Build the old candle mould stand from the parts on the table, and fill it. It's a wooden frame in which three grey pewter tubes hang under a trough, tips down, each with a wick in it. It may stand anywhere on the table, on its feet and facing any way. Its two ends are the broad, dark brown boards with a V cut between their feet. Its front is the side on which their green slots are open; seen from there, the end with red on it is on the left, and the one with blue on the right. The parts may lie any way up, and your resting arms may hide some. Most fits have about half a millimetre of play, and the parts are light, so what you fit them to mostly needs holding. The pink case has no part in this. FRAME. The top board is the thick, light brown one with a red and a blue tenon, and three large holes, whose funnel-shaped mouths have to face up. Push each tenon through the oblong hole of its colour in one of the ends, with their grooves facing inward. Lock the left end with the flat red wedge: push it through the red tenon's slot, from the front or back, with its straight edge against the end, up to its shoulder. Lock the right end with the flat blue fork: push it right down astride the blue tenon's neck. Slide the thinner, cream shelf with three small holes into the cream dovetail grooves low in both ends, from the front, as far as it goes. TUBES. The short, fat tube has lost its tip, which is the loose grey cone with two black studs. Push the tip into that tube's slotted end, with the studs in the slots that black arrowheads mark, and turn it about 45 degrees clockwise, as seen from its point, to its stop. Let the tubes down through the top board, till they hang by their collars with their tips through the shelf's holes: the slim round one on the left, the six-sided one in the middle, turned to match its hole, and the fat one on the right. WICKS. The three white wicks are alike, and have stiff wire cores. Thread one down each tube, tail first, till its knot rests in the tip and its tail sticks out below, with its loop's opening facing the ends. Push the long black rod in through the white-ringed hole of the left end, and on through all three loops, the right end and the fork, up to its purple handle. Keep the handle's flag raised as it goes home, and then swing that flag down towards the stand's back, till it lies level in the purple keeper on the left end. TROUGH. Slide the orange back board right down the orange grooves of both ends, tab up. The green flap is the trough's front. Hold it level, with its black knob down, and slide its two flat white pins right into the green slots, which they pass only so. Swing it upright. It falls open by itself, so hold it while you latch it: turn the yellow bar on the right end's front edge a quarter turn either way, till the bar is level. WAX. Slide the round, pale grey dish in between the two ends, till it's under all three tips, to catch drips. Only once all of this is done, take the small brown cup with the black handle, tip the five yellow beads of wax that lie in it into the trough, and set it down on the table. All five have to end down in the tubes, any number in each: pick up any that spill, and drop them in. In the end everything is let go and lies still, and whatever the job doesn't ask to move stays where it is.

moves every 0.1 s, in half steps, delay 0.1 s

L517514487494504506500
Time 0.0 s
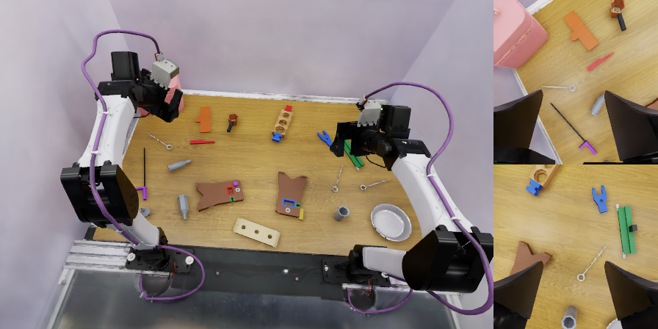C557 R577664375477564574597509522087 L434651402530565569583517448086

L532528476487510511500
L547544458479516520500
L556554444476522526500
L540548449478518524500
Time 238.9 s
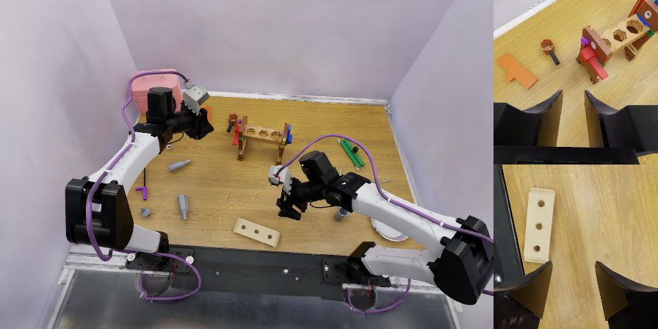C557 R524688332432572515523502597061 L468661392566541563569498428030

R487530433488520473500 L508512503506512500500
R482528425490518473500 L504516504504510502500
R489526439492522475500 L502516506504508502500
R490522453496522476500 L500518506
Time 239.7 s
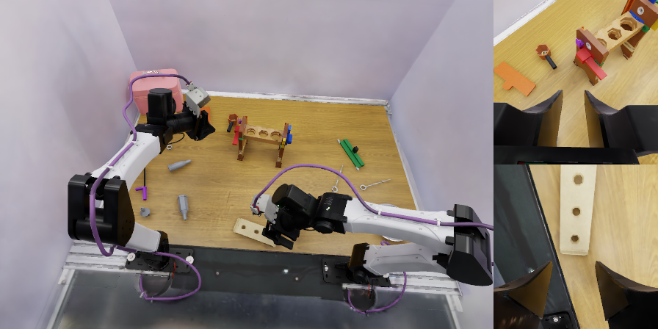C557 R521695313451586513529503596061 L469662393570539559564501423030

R475514512504510502500
R469512512504508506500
R467512510504506506500
R471516510504506504500
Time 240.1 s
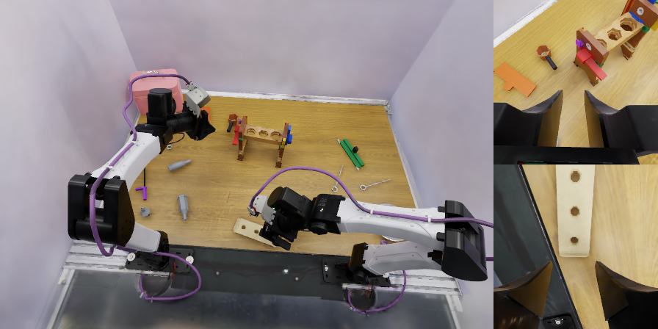C557 R520697313454588514532502595061 L469662393571539559564501423030

R473516508504506504500
R477510510504506506500
R481508509502506506500
R484506507502506504500
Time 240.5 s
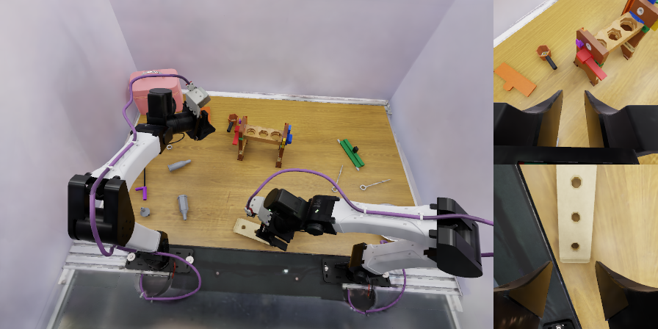C557 R518699313454588514532501595061 L469662393571539559564501423030

R486508507502506504500
R488508507502506502500
R488508507
R490508505
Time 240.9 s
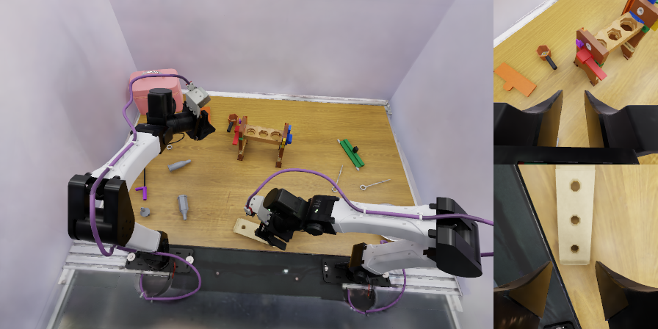C557 R518699314454587515533501594061 L469662393571539559564501423030

R494504502
R496502502
hold
hold
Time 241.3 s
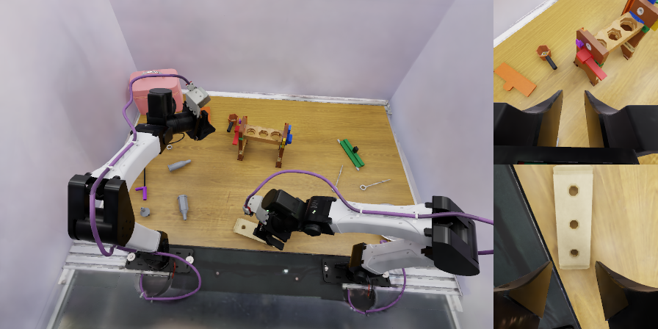C557 R516700314453587517535501594061 L469662393571539559564501423030

hold
R504502498
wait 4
R496510502
R492516503
R488522505
R490516505
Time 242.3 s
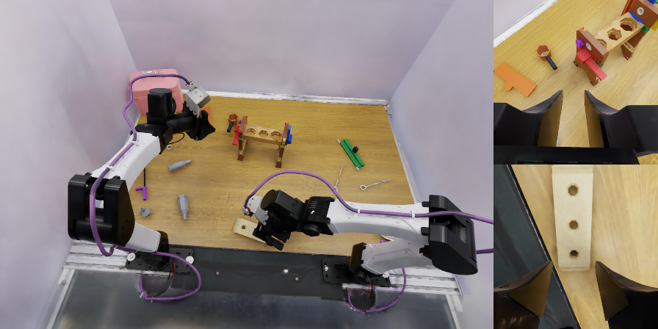C557 R516701314454587517535500594061 L469662393571539559564501423030

R486510507
R484508507
R484510507
R484514507
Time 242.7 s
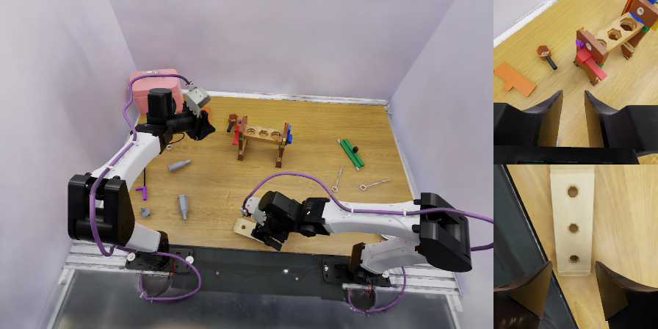C557 R515704315455588516535501594061 L469662393571539559564501423030

R486512507
R488506507
R490500505
R492496505
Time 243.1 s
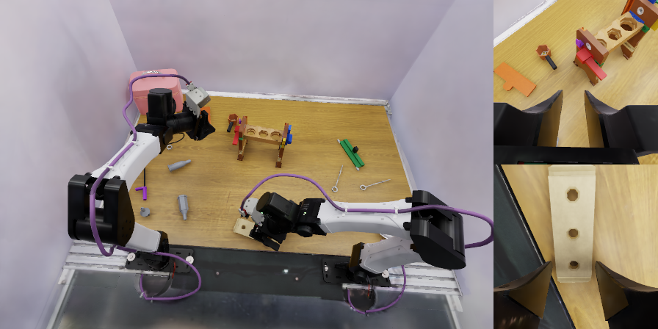C557 R514706315455588516535501594061 L469662393571539559564501423030

R494498504
R494498504
R496498504
hold
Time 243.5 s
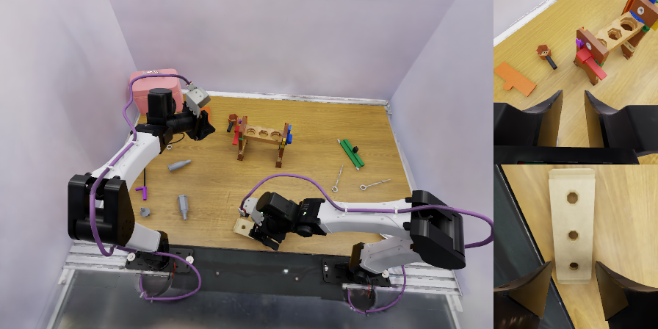C557 R514706316454587517535500594061 L469662393570539559564501423030

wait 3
R496504500
R494510500
R490514501
R490516503
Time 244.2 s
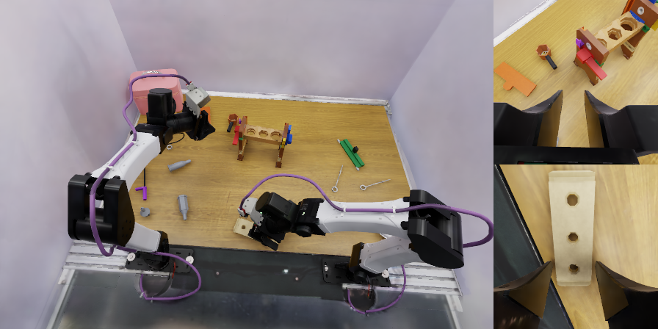C557 R513706316454587517535500594061 L469662393570539559564501423030

R488514503
R490514505
R492510503
R494506502
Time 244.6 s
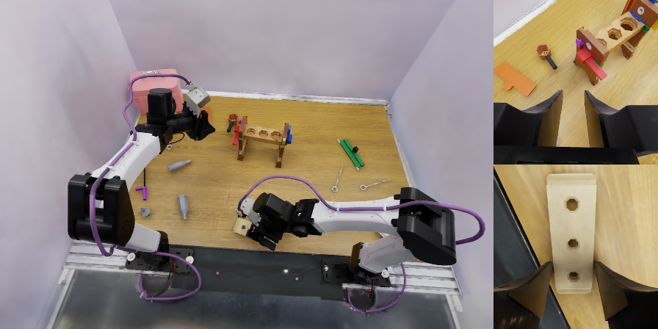C557 R512709316454587517535500594061 L469662393570539559564501423030

hold
hold
hold
R502500500500500500460
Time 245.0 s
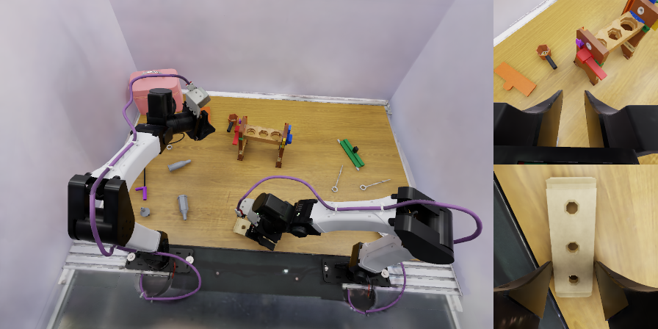C557 R511709317453587517535500594061 L469662393570539559564501423030

R502500500498500500460
R502500500500500500460
R502500498500498500460
R502500498500498498460
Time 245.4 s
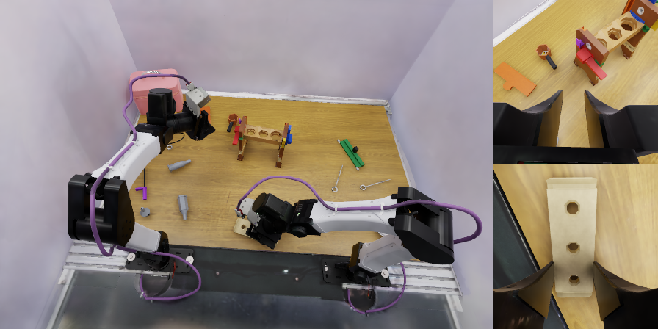C557 R511709317453587517535501594052 L469662393570539559564501423030

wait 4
R502476498 L494494500496490500506
R502454498 L490490503492482501506
R504424502 L482484503488470503500
R500398506500502502490 L478476506488466503500
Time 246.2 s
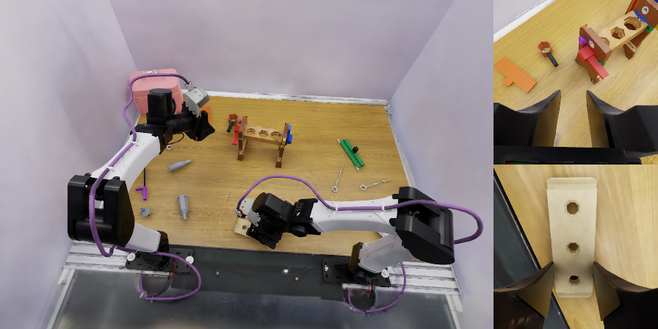C557 R512709316454588516534500594052 L468663393568541561566499425036

R495394510501504508490 L479470508490466503500
R510402523499506512490 L480468505492466501500
R531416536497508512490 L478472504492466501500
R542422547495510512490 L476472504492464501500
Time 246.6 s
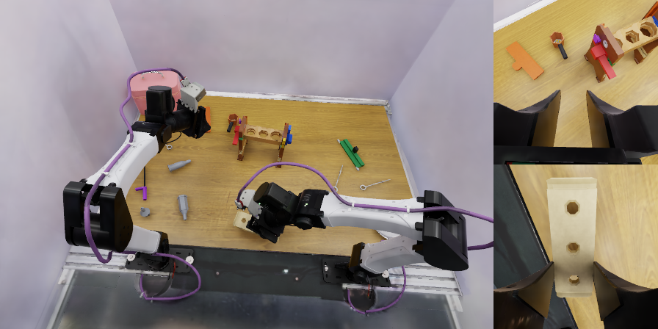C557 R512695318453587517535501594052 L464661393556546569579496439036

R542418549497510518490 L474468502494464500500
R537414545500506524490 L474464502496464500500
R539418543500504526490 L474466500496464500500
R543418539502504526490 L472464498498462500500
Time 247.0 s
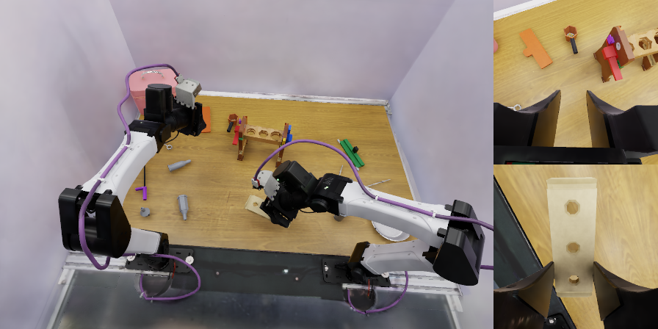C557 R521687327450584521543504590052 L460658393543550575588494454036

R543416537506504528490 L470464496498462500500
R544416531508502527490 L470464496498462500500
R548414527512502527490 L467460494500460498500
R550412522514502529490 L469458492502460498500
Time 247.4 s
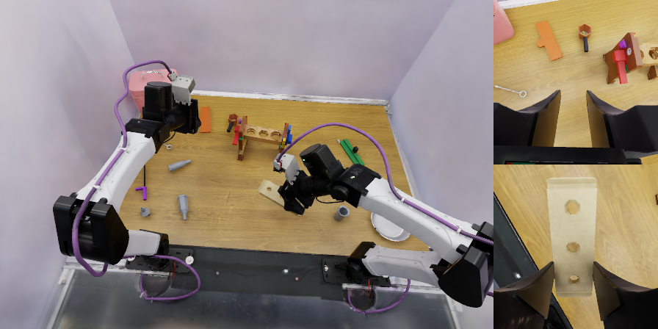C557 R531678334444579526549506587052 L455655392529552580595493470036

R549414518516502527490 L469460490502460498500
R527432508512498521490 L469454484504456498500
R504450500507494516490 L471448482506450496500
R488466495503490512490 L486444473510448493500
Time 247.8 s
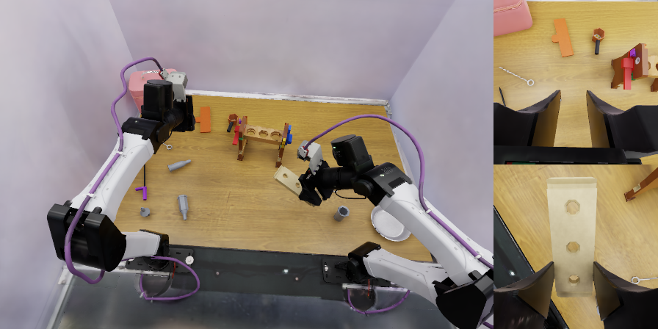C557 R540670338439572534554506584052 L451651390515553584599492488036

R486474495503492510490 L499440466515446489500
R486472499503494510490 L525446462519454485500
R486472499505494510490 L543450463521460482500
R488474501505496508490 L546458469521468482500
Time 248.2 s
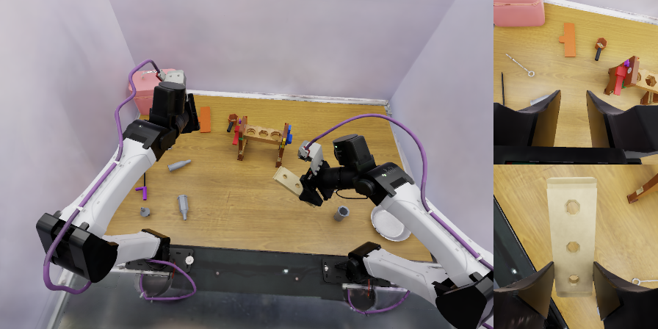C557 R539669337437571532552507585052 L455645384501548588599487506036

R492482501502498506490 L552468472519476483500
R496490500 L554474472519482481500
R498496502 L562476469519486481500
L568480465518492479500
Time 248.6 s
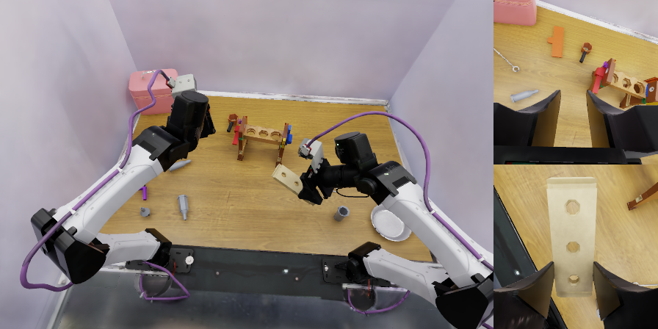C557 R538667337435569532550507586052 L467641378500541591597479510036

L567486463518494479500
L567488463518496479500
L567486457518496477500
L565482455518498475500
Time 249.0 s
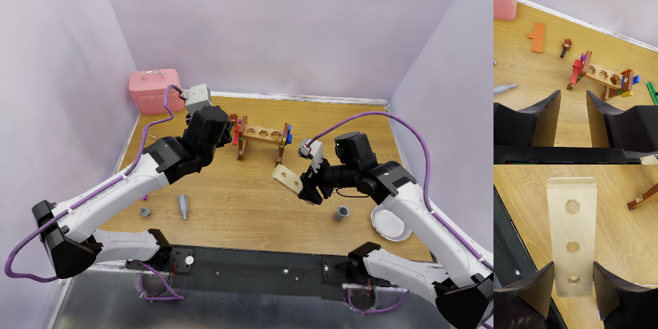C557 R538667337435569532550507586052 L479640370506536593595470505036

L563484451518498473500
L558484448516498471500
L558484444516498471500
L556484442514498469500
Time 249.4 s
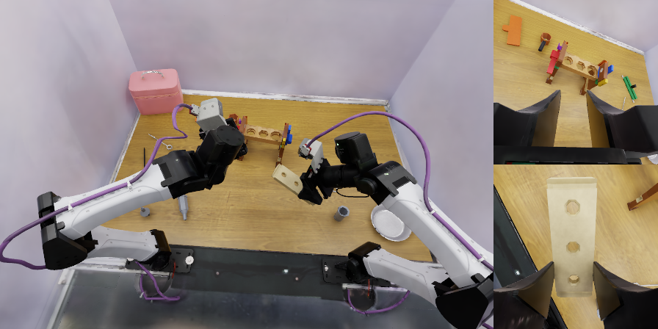C557 R538667337435569532550507586052 L491639361515529595591459498036

L554490440512498469500
L552494440510498467500
L552500440509498465500
L554508440507498463500
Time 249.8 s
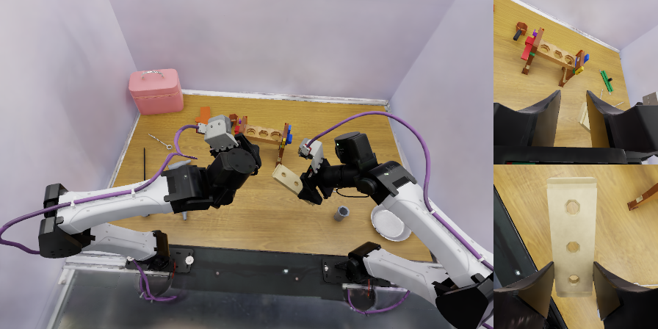C557 R538667337435569532550508586052 L500637350524522595584446491036

L556516440507498463500
L556518442505498464500
L556530446503496462500
L554538450501496460500
